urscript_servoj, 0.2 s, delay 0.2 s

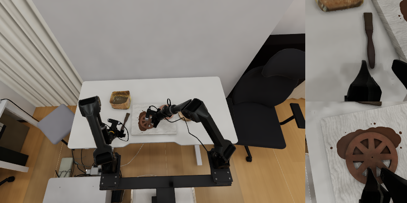R joints 44 138 -75 64 12 -94, 305 59 55, 13 43 -90, 97 -26 2, 22. L joints 15 136 -11 21 -68 19, 238 299 60, 56 -19 -81, -31 -95 0, 52. Camera -189 45 1166, 51 1 -86, -3 -100 -3
servoj([0.7741, 2.4115, -1.3103, 1.1229, 0.2151, -1.6321]) # right
rq_move(199) # right
servoj([0.2540, 2.3784, -0.1890, 0.3668, -1.1912, 0.3260]) # left
rq_move(121) # left

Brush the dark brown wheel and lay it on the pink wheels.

servoj([0.7674, 2.4132, -1.3197, 1.0705, 0.2447, -1.5955]) # right
rq_move(123) # left
